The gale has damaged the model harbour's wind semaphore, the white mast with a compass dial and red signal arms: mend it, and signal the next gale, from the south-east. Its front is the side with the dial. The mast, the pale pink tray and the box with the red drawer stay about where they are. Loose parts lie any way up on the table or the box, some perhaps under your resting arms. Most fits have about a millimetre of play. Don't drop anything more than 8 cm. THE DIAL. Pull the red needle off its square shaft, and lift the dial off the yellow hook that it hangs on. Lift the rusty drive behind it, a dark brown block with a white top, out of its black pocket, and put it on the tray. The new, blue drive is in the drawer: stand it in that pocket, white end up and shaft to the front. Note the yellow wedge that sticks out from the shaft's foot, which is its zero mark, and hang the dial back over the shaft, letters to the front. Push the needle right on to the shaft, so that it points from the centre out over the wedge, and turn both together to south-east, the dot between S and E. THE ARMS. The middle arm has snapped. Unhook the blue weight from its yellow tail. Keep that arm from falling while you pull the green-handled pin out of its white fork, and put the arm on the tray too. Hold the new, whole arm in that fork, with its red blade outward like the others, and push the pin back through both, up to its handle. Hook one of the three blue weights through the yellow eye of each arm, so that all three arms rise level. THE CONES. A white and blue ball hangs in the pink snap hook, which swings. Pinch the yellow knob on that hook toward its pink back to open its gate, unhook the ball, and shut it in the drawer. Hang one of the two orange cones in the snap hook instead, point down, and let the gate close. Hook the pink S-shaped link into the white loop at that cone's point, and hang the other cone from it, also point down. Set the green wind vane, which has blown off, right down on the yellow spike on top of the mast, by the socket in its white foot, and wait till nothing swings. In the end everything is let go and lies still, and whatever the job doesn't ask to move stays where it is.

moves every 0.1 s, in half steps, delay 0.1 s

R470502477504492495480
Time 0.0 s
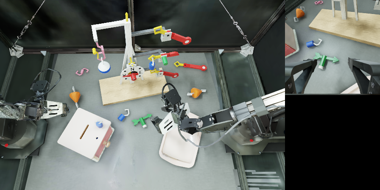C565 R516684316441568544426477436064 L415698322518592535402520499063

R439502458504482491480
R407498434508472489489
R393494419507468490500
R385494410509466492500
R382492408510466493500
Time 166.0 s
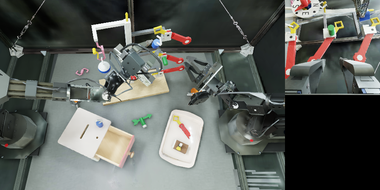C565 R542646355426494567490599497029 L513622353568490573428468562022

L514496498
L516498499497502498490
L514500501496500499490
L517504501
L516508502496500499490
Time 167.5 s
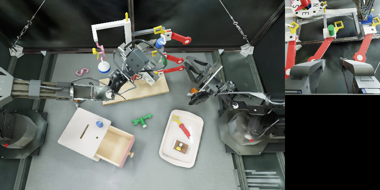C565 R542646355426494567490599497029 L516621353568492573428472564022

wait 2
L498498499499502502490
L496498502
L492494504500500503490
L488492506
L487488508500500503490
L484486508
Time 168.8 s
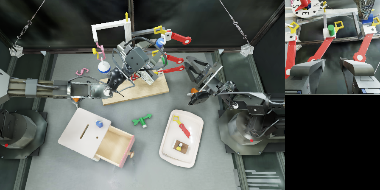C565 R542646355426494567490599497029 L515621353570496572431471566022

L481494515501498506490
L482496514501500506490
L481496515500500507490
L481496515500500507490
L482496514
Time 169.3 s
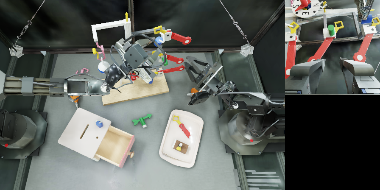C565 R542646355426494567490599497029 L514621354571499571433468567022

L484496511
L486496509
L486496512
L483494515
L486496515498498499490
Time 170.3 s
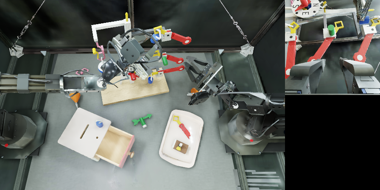C565 R542646355426494567490599497029 L512620357570500571433468567022

L493502510497498498490
L493504510495500496490
L493506510495498496490
L493504510495498496490
L494506508
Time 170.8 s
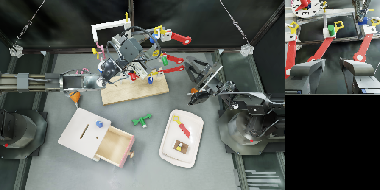C565 R542646355426494567490599497029 L511621358570501571432471567022

L494508508
L495510506497500500490
L499510504
L499510504497498500490
L499510504
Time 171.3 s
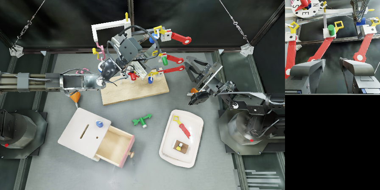C565 R542646355426494567490599497029 L511622358570502572432472567022

L499512504
L501516506497500500490
L501518506
L502520504496500502490
L501520506
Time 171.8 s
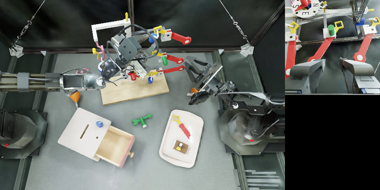C565 R542646355426494567490599497029 L511623359570502572431474568022

L502522501497498500490
L502522501496498499490
L503524500496500499490
L502524497494500498490
L502524497
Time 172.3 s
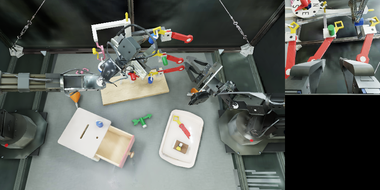C565 R542646355426494567490599497029 L511624359570502572430478568022

L501524498497500498490
L502524497497500498490
L505524496497500498490
L504524495494500498490
L504526495494500498490
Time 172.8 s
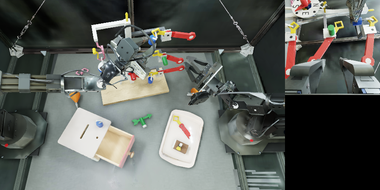C565 R542646355426494567490599497029 L510625358570501572429483569022

L504526495494500498490
L504526495494498498490
L506526492492500497490
L506524492492500494490
L506524492491500496490
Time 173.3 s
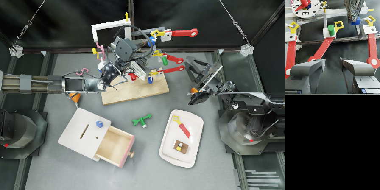C565 R542646355426494567490599497029 L510627358569502572428491569022

L508524493492500497490
L506524492
L508518493494500498490
L509518492492500494490
L510518490490500493490
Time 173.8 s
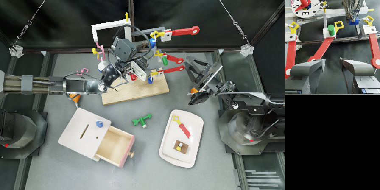C565 R542646355426494567490599497029 L511628357569502572428498569022

L510514490490500493490
L512514491494500495490
L509510494
L509510494
L508508496
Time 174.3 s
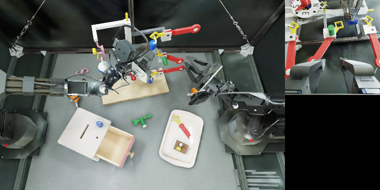C565 R542646355426494567490599497029 L512629356569503572428504569022

L506506495
L507506498
L505504496
L504502498
hold
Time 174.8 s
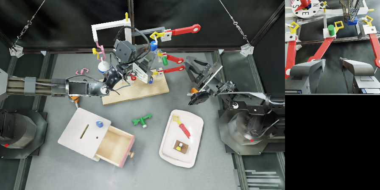C565 R542646355426494567490599497029 L512630356569503572428504569022

hold
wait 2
R466508479490488503513 L500502500500500500514
R432516461479476504513 L500502500500500500512
R400520434470466507507 L496490499500500497508
R388522420464464508500 L493476500
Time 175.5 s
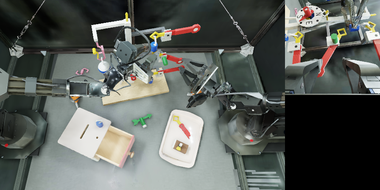C565 R533649350419500559489598486041 L513630356569503572428504569033

R381526412456466509500 L476480482
R383528413447472510500 L461478463
R381528415442478511500 L458472440502504497500
R381528415436482512500 L462466428501508496500
R381526412432490514500 L463448417499512492500
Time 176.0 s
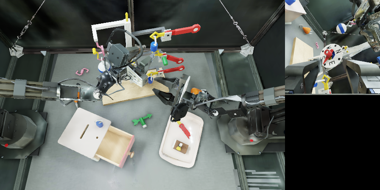C565 R507658331409514538489583445041 L507626348570501571429507570033

R383524413429496514500 L463440409498516489500
R383526409425500513500 L460430394497522485500
R385526410422504513500 L457424384495526484500
R391522412423508515500 L452422378493530482500
R397518414427512517500 L450422377493532482500
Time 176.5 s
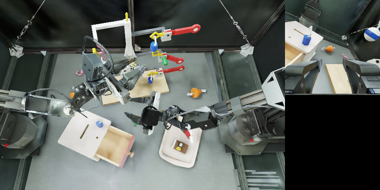C565 R482667312408525529481537409041 L499609325581494559443518580033

R413508423434512518500 L448424377496536482500
R426496429442510516500 L446424379498538483500
R454488455464506511500 L445426378498542483500
R477482477484502508500 L446430376499544484500
R489478492495500506500 L444428382501544483500
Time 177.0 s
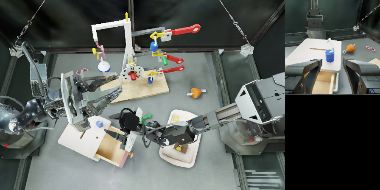C565 R469671301408528527472501404041 L487589298592482533473529592033

R494480495 L444426385501544483500
R494478495 L454450395504540488500
R495478496 L464470402506536492500
R498480496 L480488437505522496500
R498482496 L494504468504512501500
